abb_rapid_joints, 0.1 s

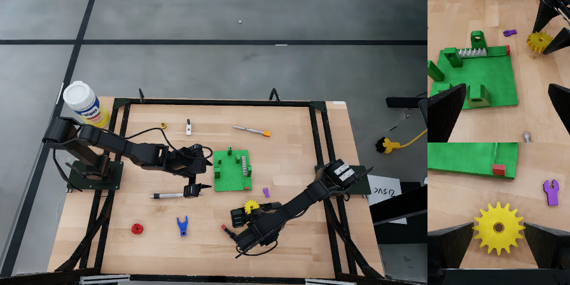R joints 34 123 84 -62 28 -64, -125 -126 37, 47 11 -87, 18 -98 -3, 63. L joints -4 89 48 0 -3 -1, -28 40 136, -2 -77 -64, -100 3 0, 78. Camera -290 17 1021, 41 1 -91, 1 -100 0
T_ROB_R: MoveAbsJ [34.0,123.4,84.0,-61.8,27.8,-63.9], vmax, fine, tool0;
T_ROB_R: g_MoveTo 62.9;
T_ROB_L: MoveAbsJ [-3.7,88.7,48.2,0.3,-3.2,-1.5], vmax, fine, tool0;
T_ROB_L: g_MoveTo 78.1;

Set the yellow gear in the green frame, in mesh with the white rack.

T_ROB_R: MoveAbsJ [29.8,115.7,79.8,-56.7,24.4,-59.0], vmax, fine, tool0;
T_ROB_R: g_MoveTo 50.8;
T_ROB_L: g_MoveTo 79.2;
